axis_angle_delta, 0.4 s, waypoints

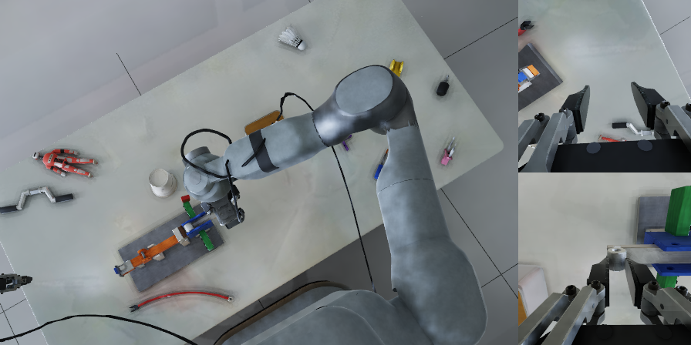R 381 -25 133, 1 0 -100, -3 100 0, 19. L 443 476 189, 1 -24 -97, 46 86 -21, 44. Camera 143 0 1365, 21 -12 -97, -48 -88 0

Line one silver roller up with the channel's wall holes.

right position: -0.3 0.2 0.0; rotation: 0.09 0.99 -0.07 0.7; gripper: 0.0
left position: 0.0 0.0 0.0; gripper: 4.5
